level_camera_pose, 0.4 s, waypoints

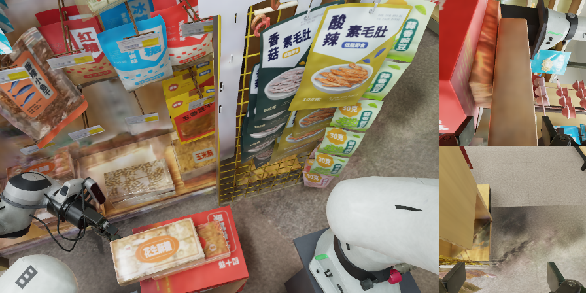R 521 515 607, -14 88 45, 96 1 29, 88. L -282 1039 249, 86 -8 -50, -2 -99 14, 75. Camera 1367, 0 89 46, 100 0 0
R630629402486588545596501529088 L430760312586492450498401514075

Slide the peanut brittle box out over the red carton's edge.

L430760312587493451499401512075
